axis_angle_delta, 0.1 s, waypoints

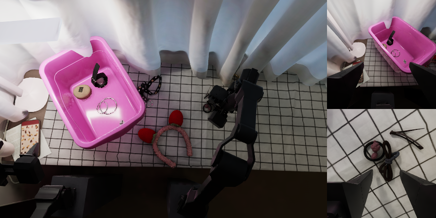R 381 -344 24, 10 15 -98, 85 -53 0, 50. L 153 231 339, 73 1 -68, 1 -100 0, 86. Camera 121 -125 859, 28 1 -96, 6 -100 0

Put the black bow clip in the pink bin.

right position: 0.0 0.0 -0.9; rotation: -0.93 0.36 0.00 0.3; gripper: 1.0
left position: 0.0 0.0 0.1
